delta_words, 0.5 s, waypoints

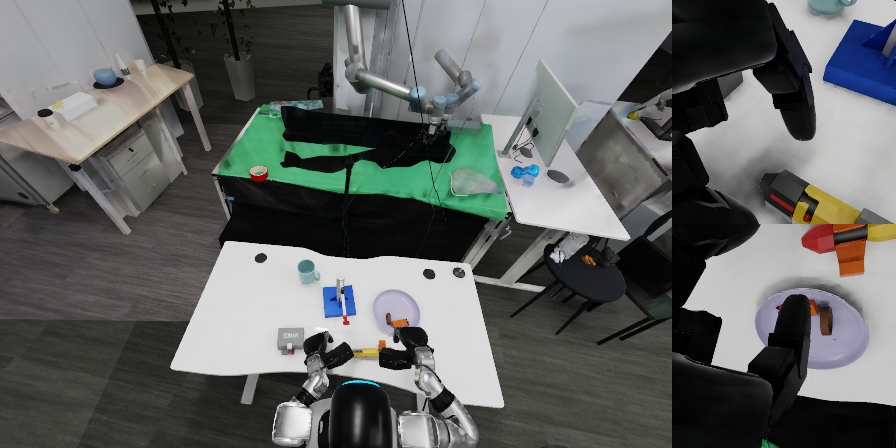R 237 1010 324, -17 98 -6, -26 2 97, 46, tips -11 55 133, -10 112 130, -48 45 62. L 10 1116 350, 39 92 2, 3 1 -100, 57, tips 3 -53 133, 2 -120 133, -40 -46 63. Camera 1163, 2 75 66, 100 -2 0

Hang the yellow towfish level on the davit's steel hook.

R right 0 tipaway 0 open 6t500501500i500500500 L right 29 down 6 tipnear 2 cw 1 tipright 4 close 2
